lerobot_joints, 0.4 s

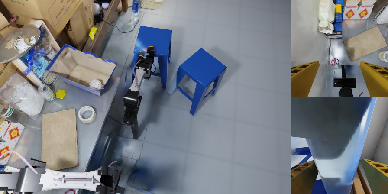R joints -90 191 109 82 -4 -92, 6 -843 -164, 5 -100 0, 2 1 100, 93. L joints 14 77 98 -84 6 12, 270 279 306, 46 1 -89, 2 -100 0, 94. Camera -197 234 1183, 10 -43 -90, -97 -23 0
{"right_j1.pos": -90.4, "right_j2.pos": 190.9, "right_j3.pos": 109.1, "right_j4.pos": 82.0, "right_j5.pos": -3.7, "right_j6.pos": -91.5, "right_grip.pos": 99, "left_j1.pos": 13.5, "left_j2.pos": 76.6, "left_j3.pos": 97.6, "left_j4.pos": -84.4, "left_j5.pos": 6.0, "left_j6.pos": 11.6, "left_grip.pos": 100}

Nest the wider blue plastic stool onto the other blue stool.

{"right_j1.pos": -90.2, "right_j2.pos": 191.1, "right_j3.pos": 109.3, "right_j4.pos": 81.3, "right_j5.pos": -3.5, "right_j6.pos": -90.6, "right_grip.pos": 100, "left_j1.pos": 13.5, "left_j2.pos": 76.6, "left_j3.pos": 97.6, "left_j4.pos": -84.4, "left_j5.pos": 6.0, "left_j6.pos": 11.6, "left_grip.pos": 100}
